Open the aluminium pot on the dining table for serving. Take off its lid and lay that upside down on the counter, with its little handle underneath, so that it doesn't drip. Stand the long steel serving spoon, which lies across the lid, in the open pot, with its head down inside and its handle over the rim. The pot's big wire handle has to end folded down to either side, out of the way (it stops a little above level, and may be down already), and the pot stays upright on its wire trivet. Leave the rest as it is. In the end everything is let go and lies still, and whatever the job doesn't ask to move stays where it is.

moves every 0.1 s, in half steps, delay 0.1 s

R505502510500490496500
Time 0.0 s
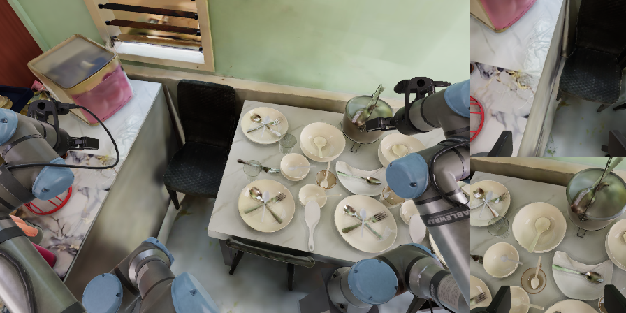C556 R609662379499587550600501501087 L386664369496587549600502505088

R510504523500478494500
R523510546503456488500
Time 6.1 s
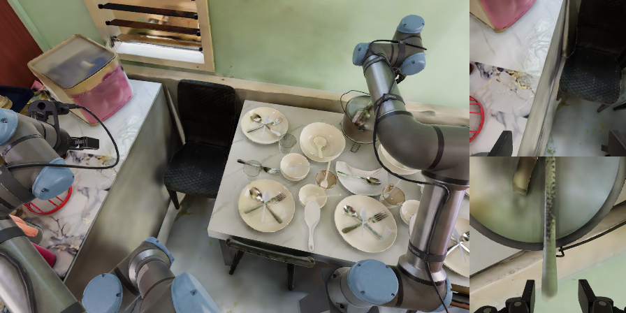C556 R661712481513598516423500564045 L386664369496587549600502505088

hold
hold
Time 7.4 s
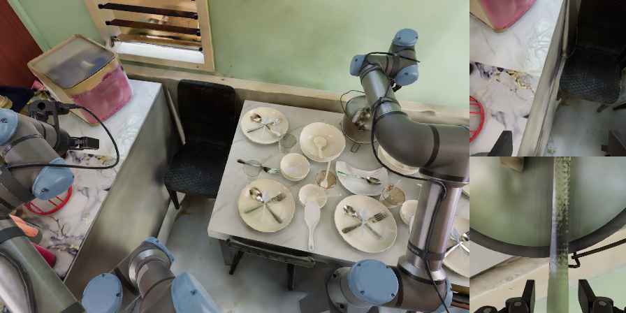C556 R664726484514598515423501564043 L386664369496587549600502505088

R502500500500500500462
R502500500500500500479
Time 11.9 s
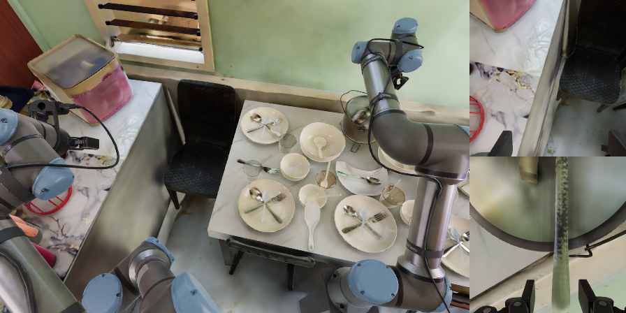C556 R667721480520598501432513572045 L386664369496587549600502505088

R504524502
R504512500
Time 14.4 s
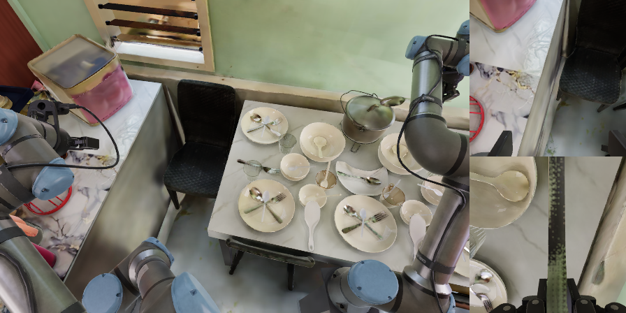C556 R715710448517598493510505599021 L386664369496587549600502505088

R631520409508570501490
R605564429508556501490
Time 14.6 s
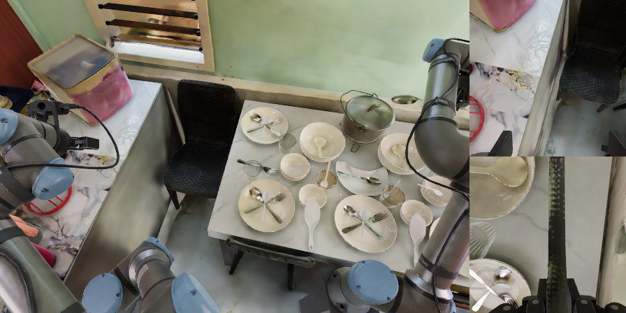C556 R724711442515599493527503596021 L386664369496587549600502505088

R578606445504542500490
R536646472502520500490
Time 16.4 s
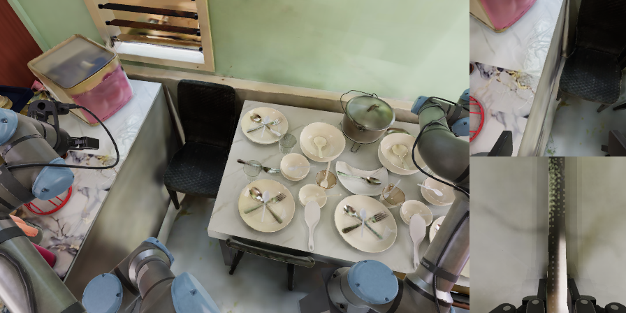C556 R737769433513599492548500587021 L386664369496587549600502505088

R498506500
R498508500
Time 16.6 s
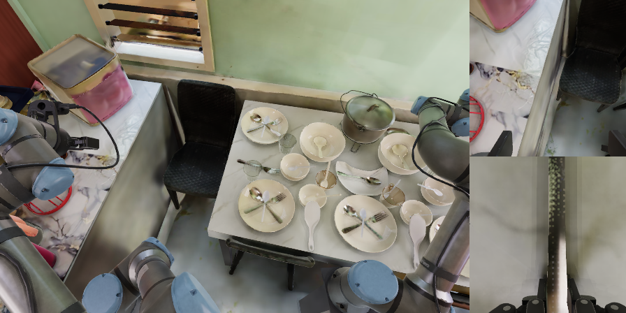C556 R737769433513599493548500587021 L386664369496587549600502505088

R498508500
R500508500
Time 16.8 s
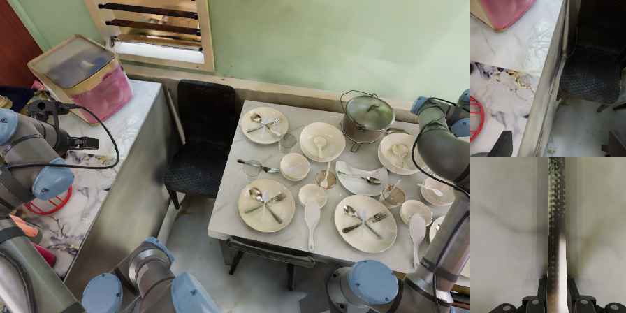C556 R737770433514599493548500587021 L386664369496587549600502505088

R500500500
hold
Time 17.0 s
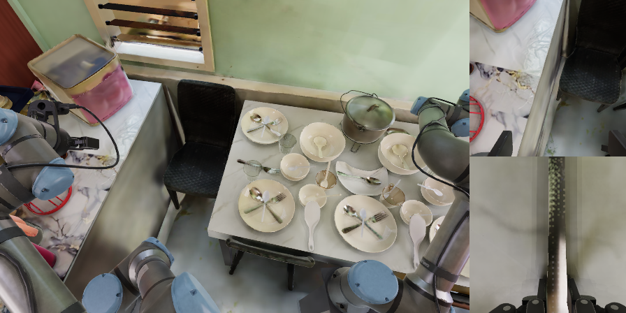C556 R737770433514599493548500587021 L386664369496587549600502505088

R500498498
hold
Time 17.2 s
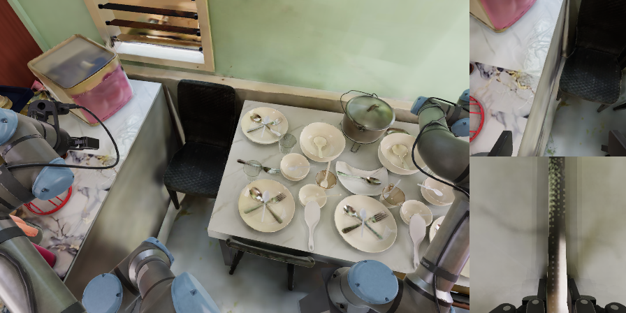C556 R737770433513599492548500587021 L386664369496587549600502505088

hold
R500498500500500500521
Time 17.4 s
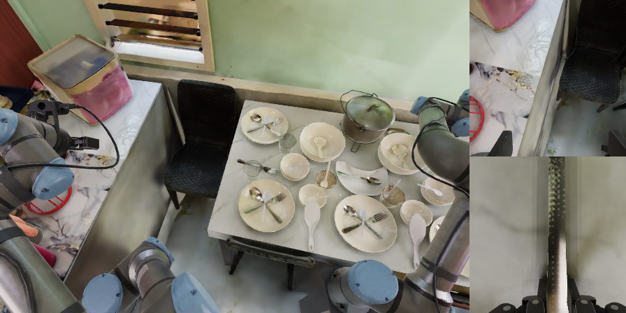C556 R737770433513599492548500587021 L386664369496587549600502505088

R500498502500500500521
R500498502500500500521
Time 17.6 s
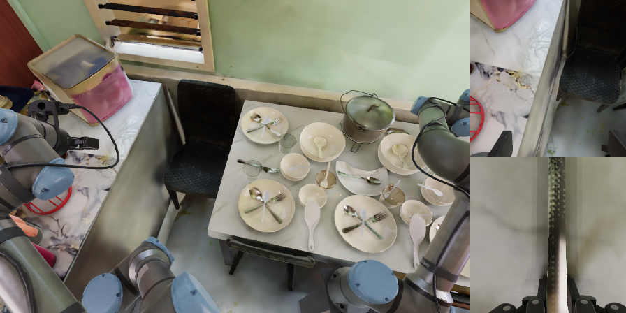C556 R737769433513599492548500587031 L386664369496587549600502505088

R498496502500500500511
R494478500
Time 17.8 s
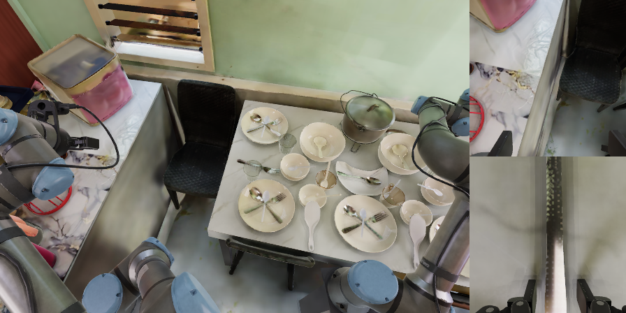C556 R738769433513599492548500587042 L386664369496587549600502505088

R490456501
R479410507
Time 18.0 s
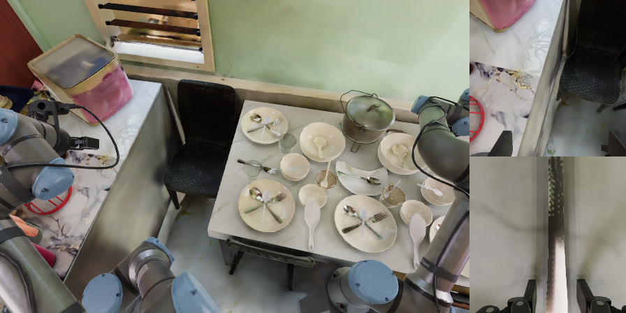C556 R737767433513599492549501587042 L386664369496587549600502505088

R471380510
R467354512
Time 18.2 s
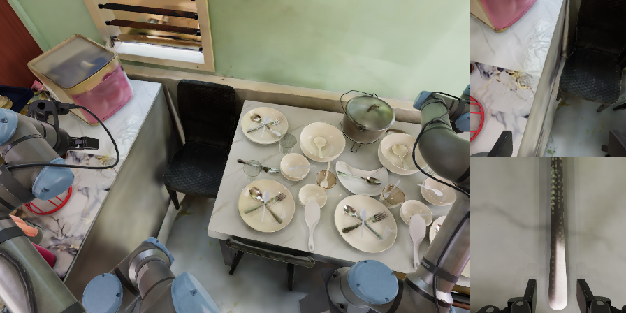C556 R735759433513599492549501587042 L386664369496587549600502505088

R467350510
R459346511502498500500
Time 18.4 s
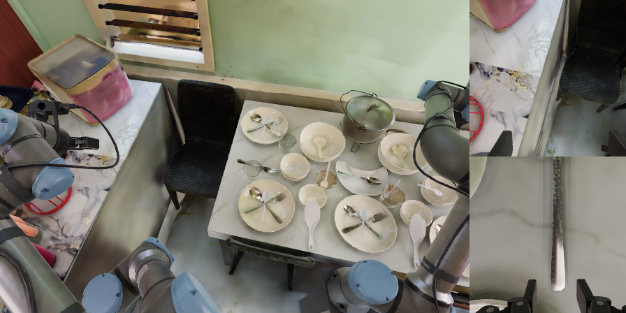C556 R733746434513599492549501587042 L386664369496587549600502505088

R453350513502494500500
R430360519502484502500
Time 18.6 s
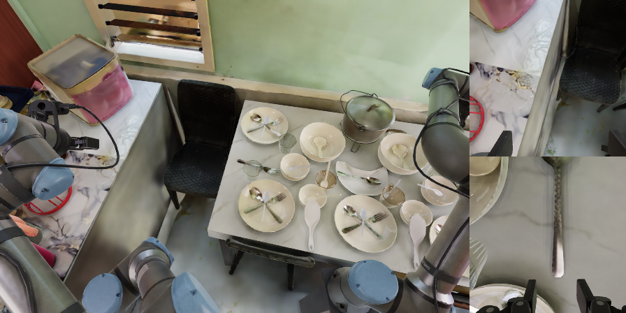C556 R728729435513599493548500588042 L386664369496587549600502505088

R414372522500476502500
R386396528500464506500
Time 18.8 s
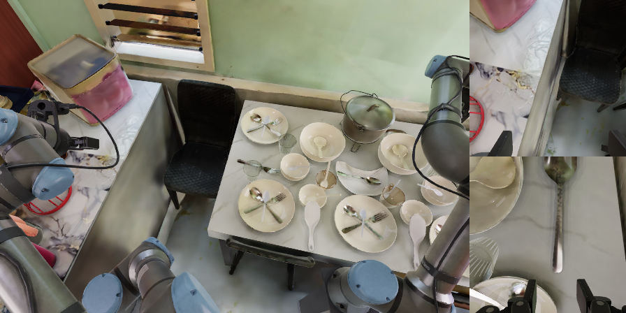C556 R723720437513599493543501590042 L386664369496587549600502505088

R374416531502458506500
R357446534501448508500
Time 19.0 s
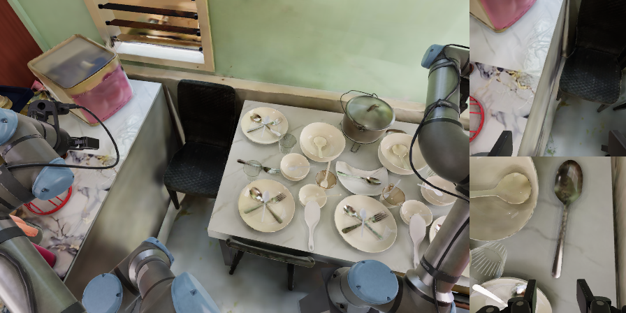C556 R713711439512599495533501595042 L386664369496587549600502505088

R351466534501444508500
R349482538499440510500
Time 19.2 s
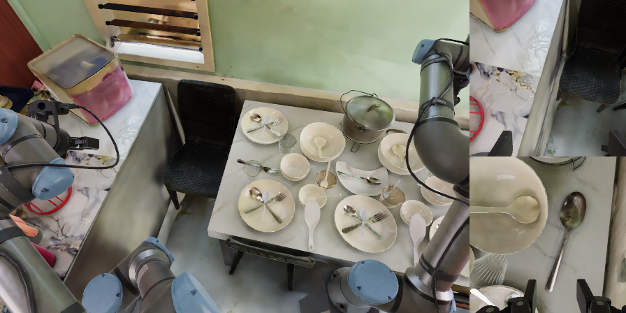C556 R700706442510599497517501599042 L386664369496587549600502505088

R347486537499440510500
R347488537499440510500
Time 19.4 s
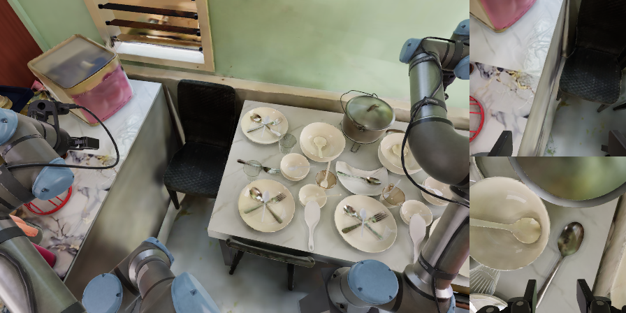C556 R683704446506600498493502600042 L386664369496587549600502505088

R345488535501440510500
R353502534501448508500
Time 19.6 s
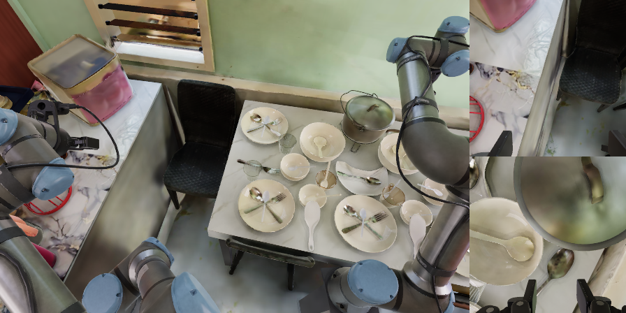C556 R669703450503600499474501596042 L386664369496587549600502505088

R359514532501456508500
R398528523500474504500
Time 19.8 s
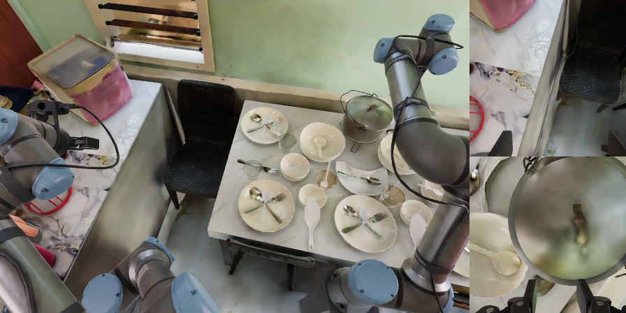C556 R659704452501600500463500593042 L386664369496587549600502505088

R429530515500488502500
R470522506
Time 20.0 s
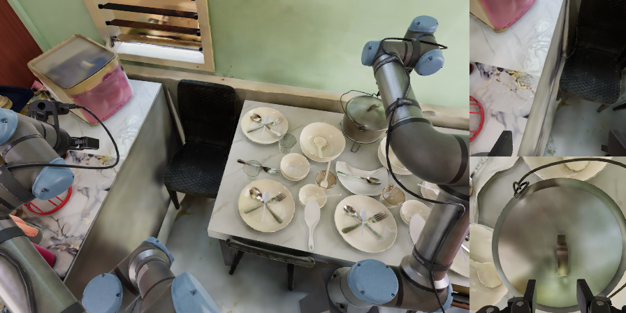C556 R650707454500600500455500589042 L386664369496587549600502505088

R486508503
hold
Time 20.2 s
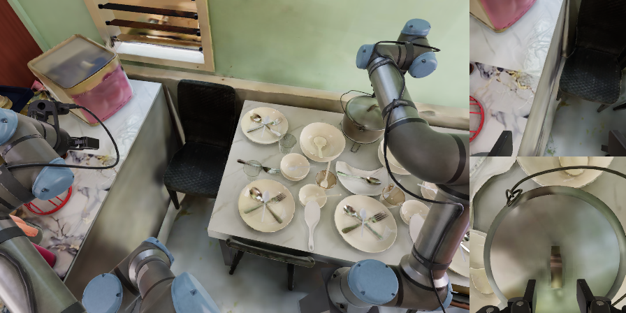C556 R647709455500600500455500589042 L386664369496587549600502505088

hold
R498524498
R496548498500498500500
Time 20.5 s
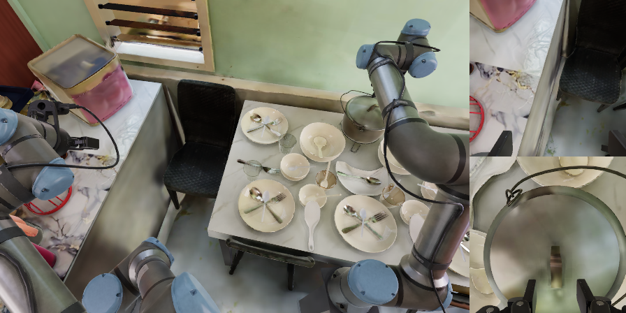C556 R647709455500600500455500589042 L386664369496587549600502505088

R496558496
R496548498
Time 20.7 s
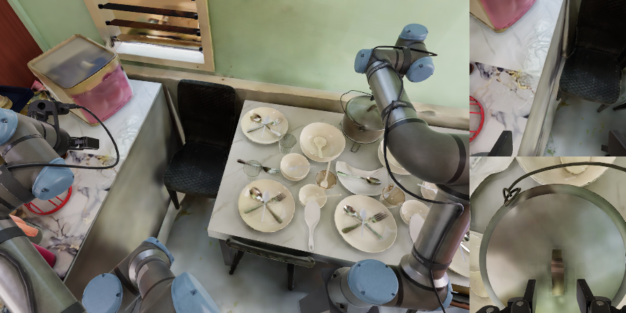C556 R647715454500600500454500589042 L386664369496587549600502505088

R496532498500498500492
R496516500500498500492
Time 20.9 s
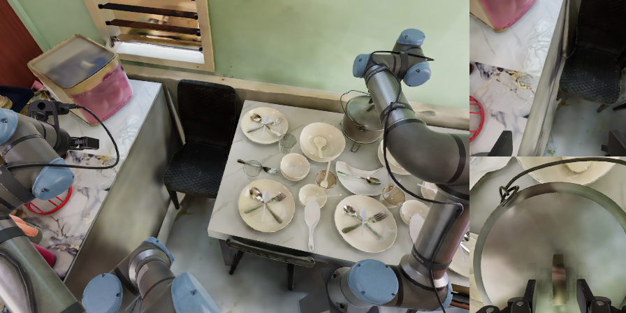C556 R647718454500600500454500589041 L386664369496587549600502505088

R498504500500498500488
R498500500500500500495
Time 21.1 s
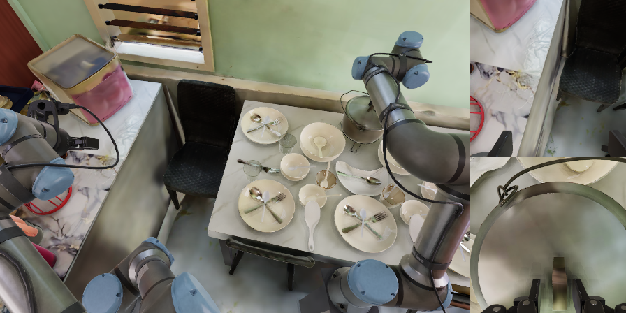C556 R647718454500600500454500589034 L386664369496587549600502505088

R498500500500500500471
R498500500500500500475
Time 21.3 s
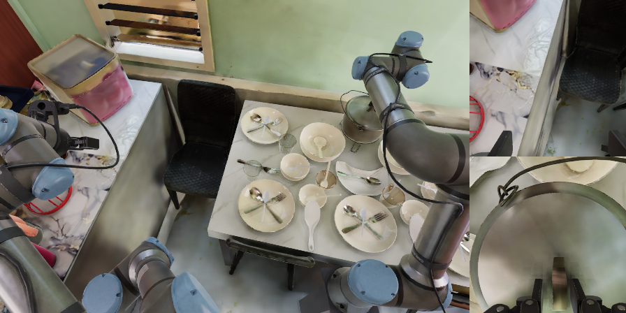C556 R646718454500600500454500589028 L386664369496587549600502505088

R498500500500500500477
R498500500500500500490
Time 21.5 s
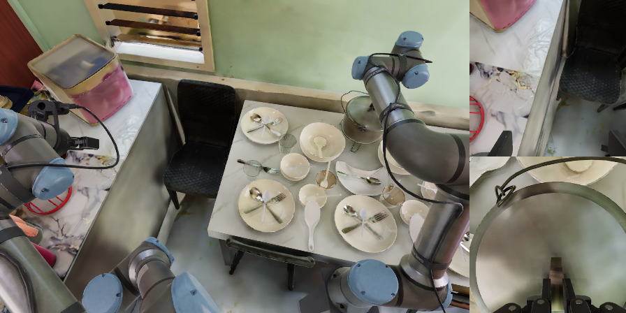C556 R646718454500600500454500589014 L386664369496587549600502505088

R498500500500500500490
R498500500500500500490
R498480500 L512502505502502498500
R498460500 L521506510502502496500
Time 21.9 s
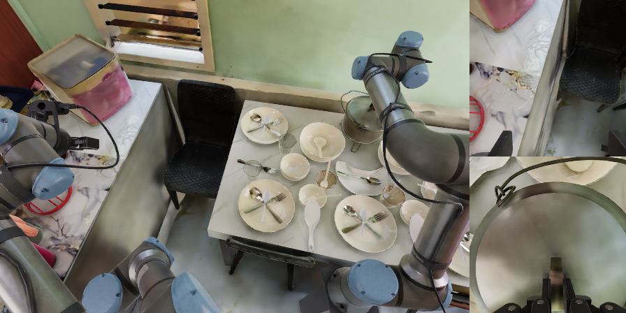C556 R646718454500600500454500589014 L386664369496587550600502505088

R500412500 L547512521505506490500
R500382500 L560516528507508486500
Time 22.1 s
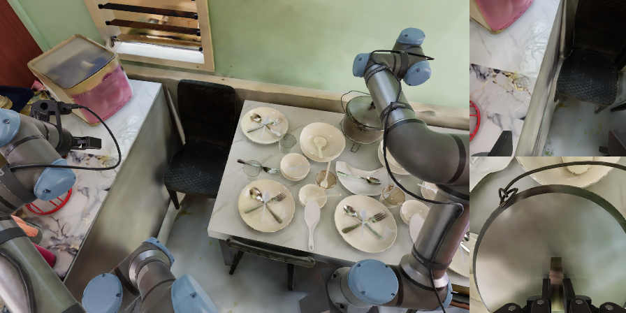C556 R646712454500600500454500589014 L389665370499586551600499504088

R474372496498520506490 L582520538511510483494
R448386492495542512490 L591522540511510481494
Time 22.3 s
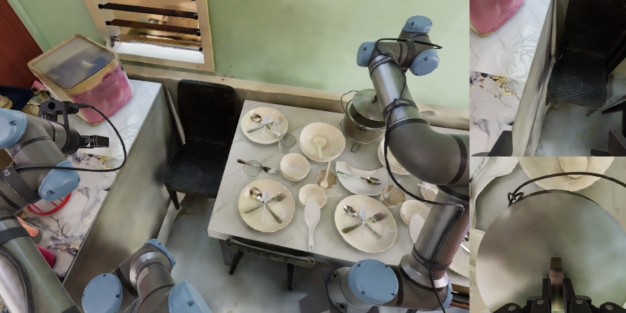C556 R646700454499600500456500590014 L396667374505584553600494500088

R420436490493564518490 L601524543511512481491
R412480490493572520490 L599524545511512481500
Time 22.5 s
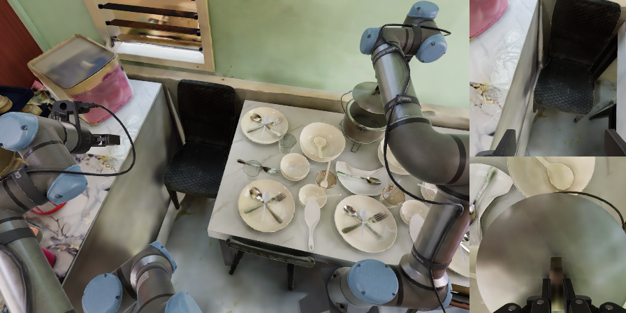C556 R639691453494600499474500597014 L405669377512582556599488496082

R405510487490576521490 L599526545511512481493
R405504487492576522490 L599524545512512479500
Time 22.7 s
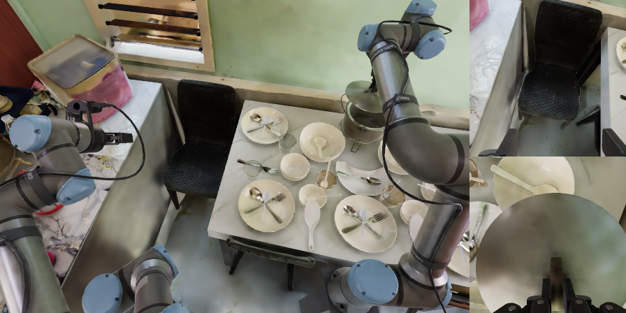C556 R632692452489599498492501600014 L412670381518579558598483493079

R407504487492576522490 L601526545512514479493
R407504487492576522490 L599524545512514479500
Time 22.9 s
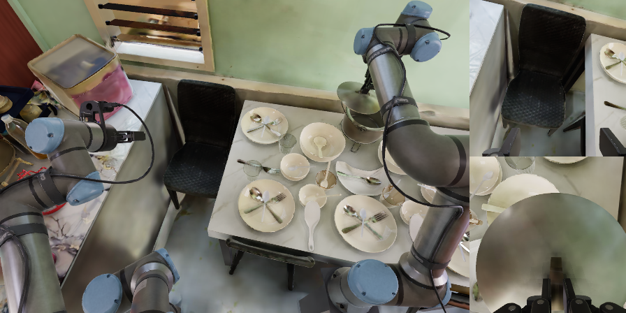C556 R623693451481598499517504598014 L421672385525576560597477488075

R407504487490576521490 L599526543511512481494
R405504487490574521490 L599524543512512479500
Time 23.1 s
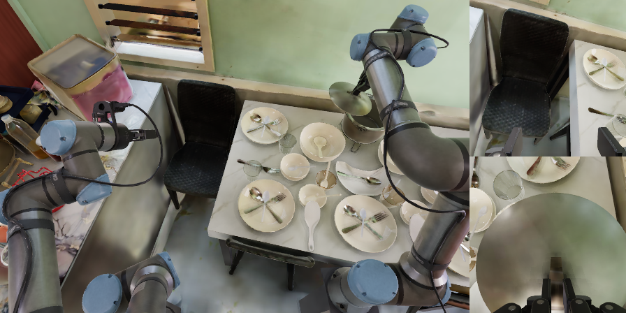C556 R615693450475597502540509591014 L430675389533572562594472483072

R405504487488574523490 L601524543512512479493
R401504487488574525490 L601524545512512479500
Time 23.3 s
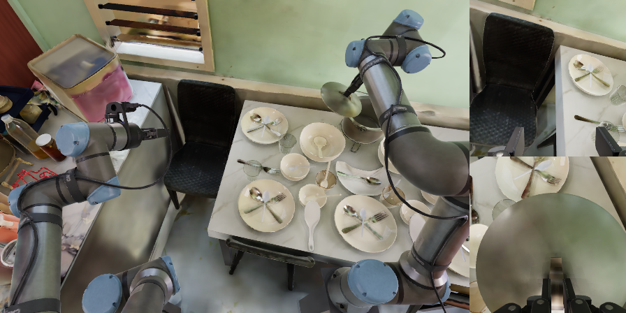C556 R604694448468594507564517575014 L442677394541565563591465477068

R399504487482572527490 L601526543511512481493
R395504485480570529490 L599526543511512481500
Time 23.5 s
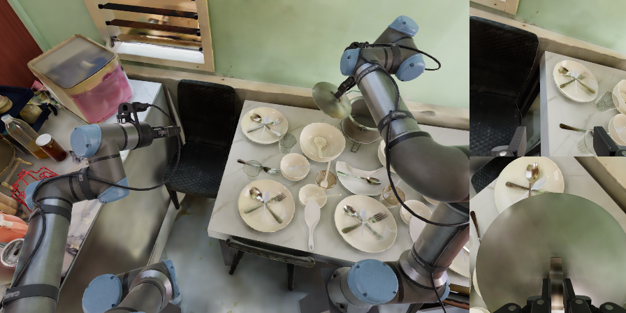C556 R597694448463592509575523562014 L449679397546561564588461473065

R393504484476568534490 L599526543512514479494
R389506484475566536490 L599524543512512479500
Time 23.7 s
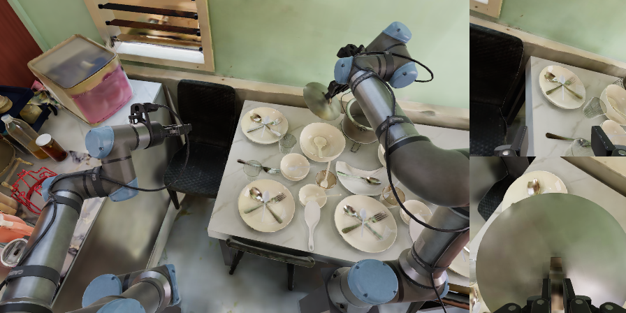C556 R588695446457589512584535542014 L458681401552556564585457468061

R387504486473562540490 L599526543512512479494
R385504484471560542490 L599524541511512481500
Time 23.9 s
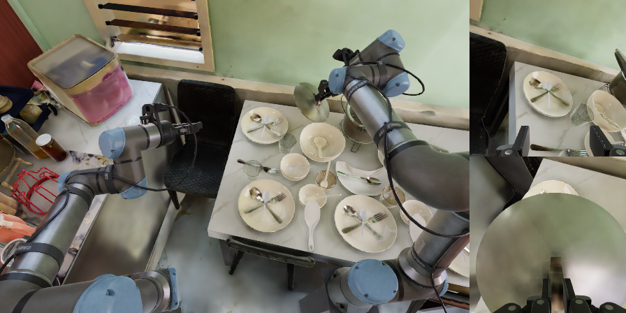C556 R575696445448584516585550515014 L469683406560548564579452462059

R385504484471558546490 L601526543511514481493
R385504484469556548490 L601522543511512481500
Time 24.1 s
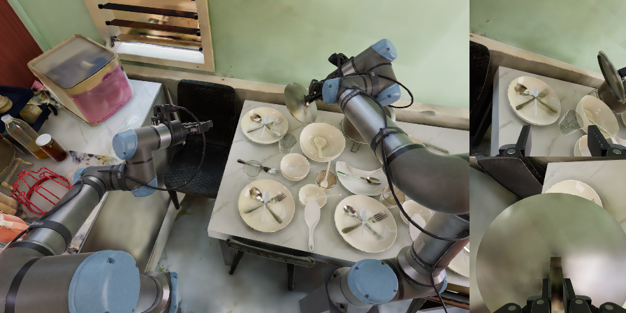C556 R567696444441579518580560499014 L476685409564543563576449458056

R385504484469554548490 L599524545512512479493
R385504484468554550490 L597522543512512479500
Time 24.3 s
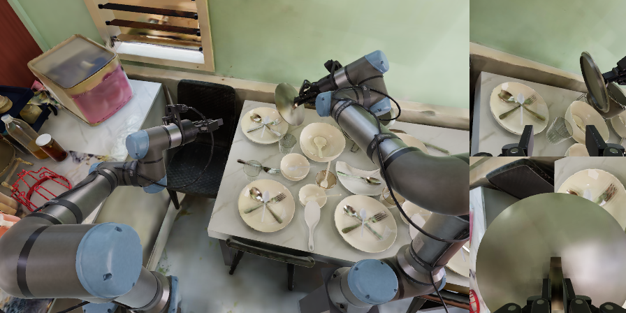C556 R554696442431569523564572475014 L488688414570535562569446452052

R389508484471552548490 L588520538511512481495
R393508486471550546490 L578518534509510485500
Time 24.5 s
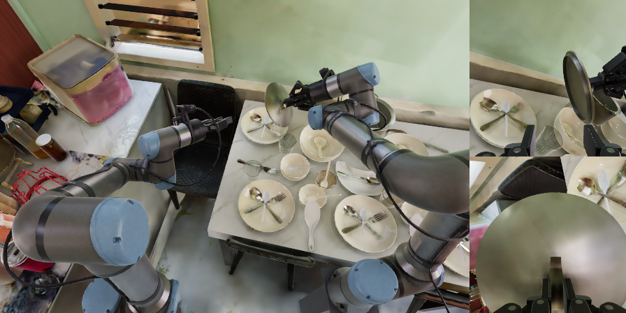C556 R543696441426560530546578458014 L496690418575528560564443448048

R418506490478538535490 L556514524507506488500
R440506492482526525490 L541510517505506492500
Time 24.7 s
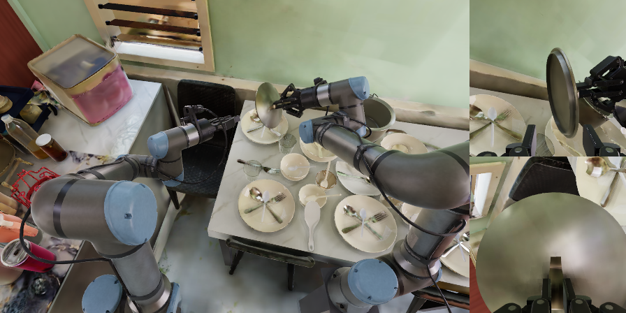C556 R536697440423554534533579449014 L501691420577524560561442445047

R474504496491512511490 L520504507
R488504497496504504490 L508502505
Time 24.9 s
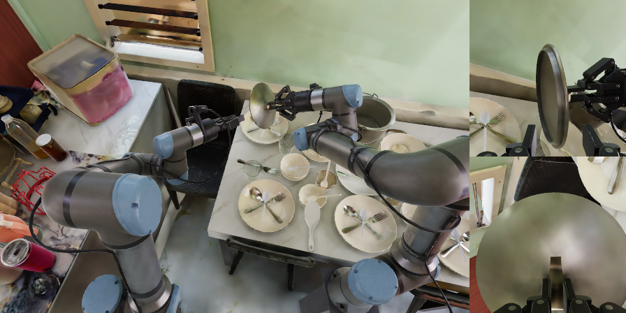C556 R531697439422550538522578442014 L504692422578521558558442443047

hold
hold
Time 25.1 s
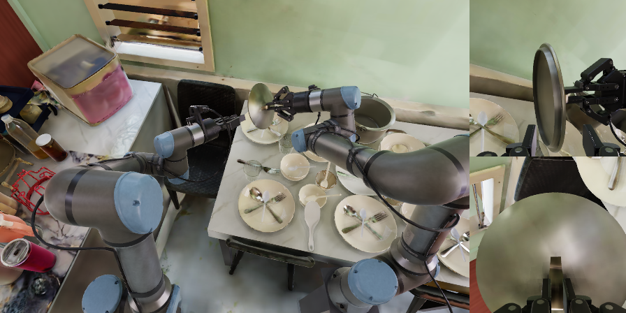C556 R531697439422551538523578442014 L504692422578521558558442443047

hold
hold
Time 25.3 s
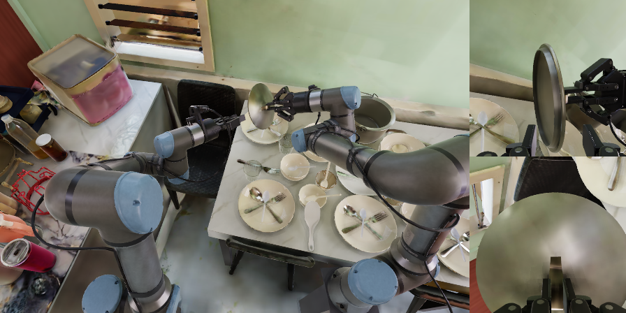C556 R531697439422551538523578442014 L504692422578521558558442443047

L517504511
L534508524
L557514540
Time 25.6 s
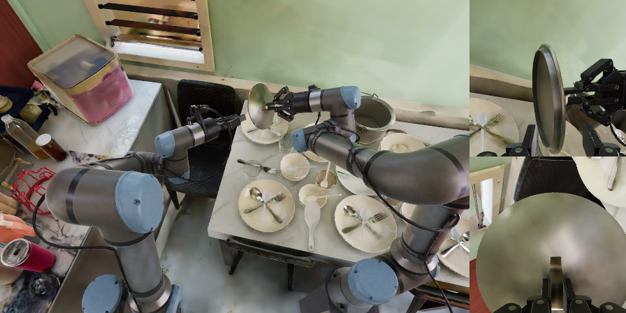C556 R531697439422551538523578442014 L506692423578521558558442443047

L567516547
L557514538
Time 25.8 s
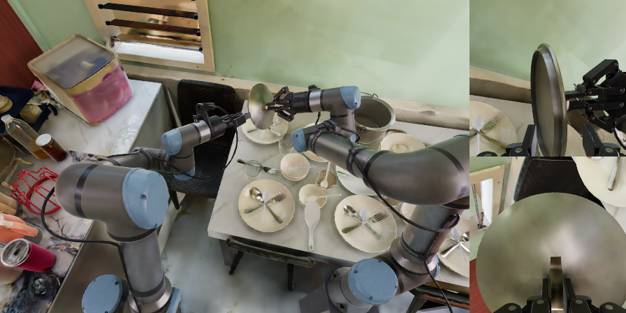C556 R531697439423551538523578442014 L513694428578521558558442443047

L538512527
L517506511500498500492
